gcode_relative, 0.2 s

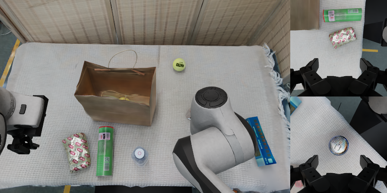R 316 -220 186, -21 -19 -96, -71 70 2, 85. L 340 296 335, 0 0 -100, -100 0 0, 85. Camera 209 -13 906, 39 0 -92, 1 -100 1

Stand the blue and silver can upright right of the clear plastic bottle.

M2
